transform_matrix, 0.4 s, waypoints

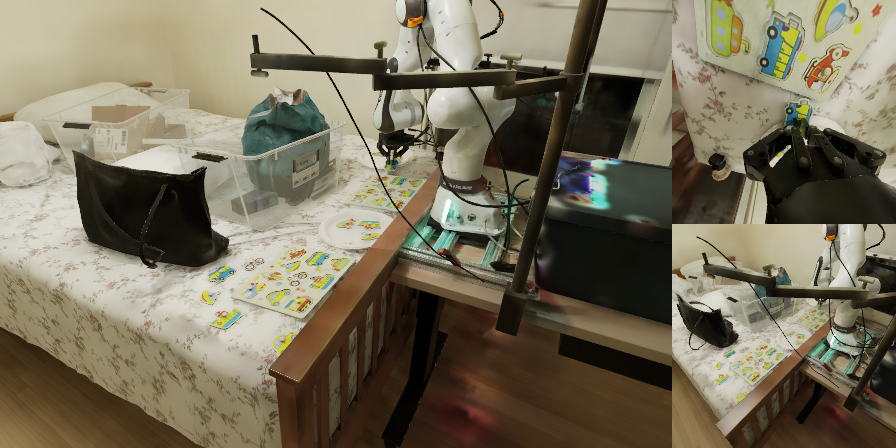R 368 -413 55, 12 -24 -96, 93 37 2, 11. Camera -228 1201 718, 41 -77 -49, -88 -47 0
matrix: -0.351 0.929 0.117 0.368 0.898 0.370 -0.238 -0.413 -0.265 0.022 -0.964 0.055; gripper: 0.011

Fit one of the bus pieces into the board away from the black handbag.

matrix: -0.223 0.975 -0.008 0.327 0.969 0.220 -0.109 -0.361 -0.105 -0.032 -0.994 0.071; gripper: 0.000
